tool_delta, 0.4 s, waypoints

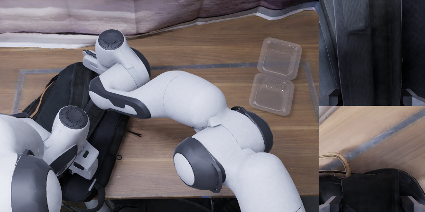R -158 1068 664, -11 98 16, 88 17 -44, 64. L -289 1052 363, -31 95 -8, 86 25 -44, 62. Camera 1136, 0 88 47, 100 0 0

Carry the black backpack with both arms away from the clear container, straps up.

R500499503500500500514 L501499502501500499516
